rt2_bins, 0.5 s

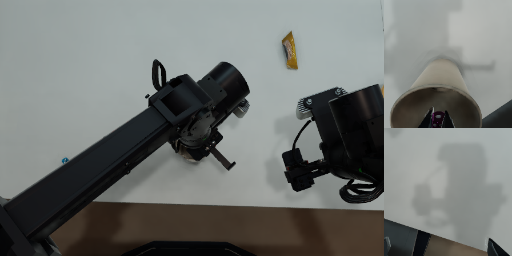R 257 -211 163, 21 7 -97, 33 -94 0, 86. L 297 -4 101, 6 -6 -100, -72 -69 0, 11. Camera 144 2 789, 24 0 -97, 1 -100 0

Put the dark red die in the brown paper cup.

0 128 128 128 128 128 128 1 128 127 105 142 142 126 241
